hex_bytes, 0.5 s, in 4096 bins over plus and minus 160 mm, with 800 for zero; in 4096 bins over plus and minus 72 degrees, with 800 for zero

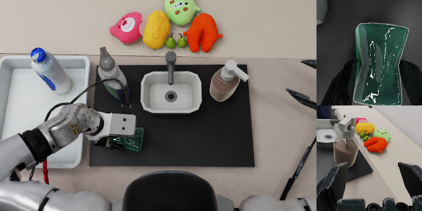R 268 680 298, -78 30 56, 48 -29 83, 63. L -119 813 207, 46 89 -1, -7 2 -100, 46. Camera 849, -4 94 33, 100 4 0

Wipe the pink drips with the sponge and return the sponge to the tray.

8008008008008008003C27E59017F880A8007FCADF
